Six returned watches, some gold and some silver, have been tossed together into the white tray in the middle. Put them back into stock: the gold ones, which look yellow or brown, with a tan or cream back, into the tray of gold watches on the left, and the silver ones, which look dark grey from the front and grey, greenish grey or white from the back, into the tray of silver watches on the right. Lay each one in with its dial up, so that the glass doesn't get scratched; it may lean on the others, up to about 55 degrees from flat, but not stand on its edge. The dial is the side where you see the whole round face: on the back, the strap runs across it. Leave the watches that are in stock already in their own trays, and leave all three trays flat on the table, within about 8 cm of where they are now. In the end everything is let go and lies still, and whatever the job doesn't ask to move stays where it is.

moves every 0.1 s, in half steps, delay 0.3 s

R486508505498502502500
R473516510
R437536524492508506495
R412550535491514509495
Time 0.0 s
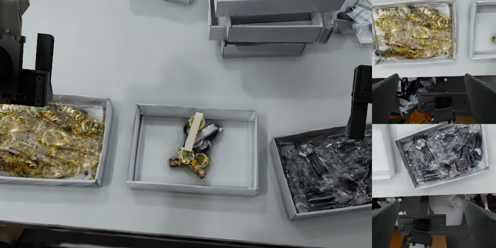C565 R576643312501588547600503491087 L434637327505584554600500491087

R388564543489520511490
R381578549485528511490
R375586552483532509490
R375588552484536507490
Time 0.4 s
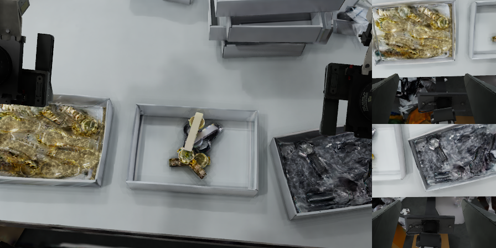C565 R564648316498590544600506493081 L434637327505584554600500491087

R377586552488536503490
R377586552490536501490
R379588551492534498490
R379588555496532496490
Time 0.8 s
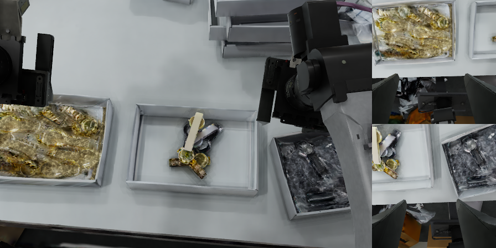C565 R541662325496593536598509485066 L434637327505584554600500491087

R387584559502524498490
R395582558506516498491
R425578545508510498494
R446576535508504498500
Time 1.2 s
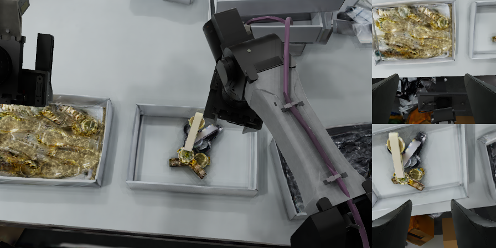C565 R520679331501596527597506475051 L434637327505584554600500491087

R473556520506502498500
R492550504
R500536498500502494500
R500524498
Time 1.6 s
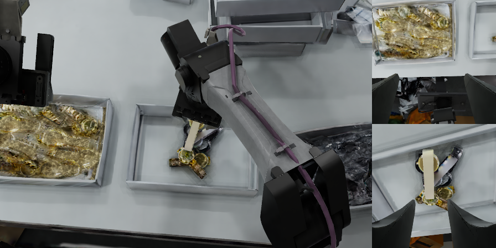C565 R507692338501595530596508473044 L434637327505584554600500491087

R500516500
R498512500
R498512500
R498512500
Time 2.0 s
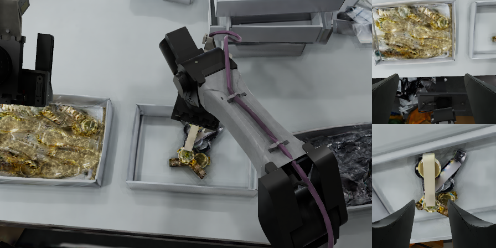C565 R507696338501595530596507473044 L434637327505584554600500491087

R500510500
R500508500
R502506500
R500502500
